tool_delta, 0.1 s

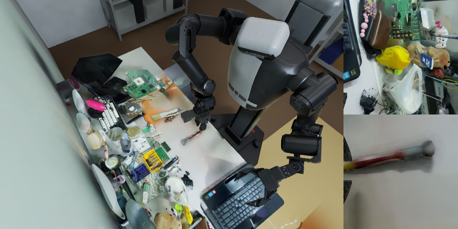R 161 1026 544, -2 100 0, -43 0 90, 27. L 285 891 152, -77 58 -26, -32 0 95, 92. Camera 1085, 0 85 53, 100 0 0

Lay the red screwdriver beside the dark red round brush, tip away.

R506507495500499520501
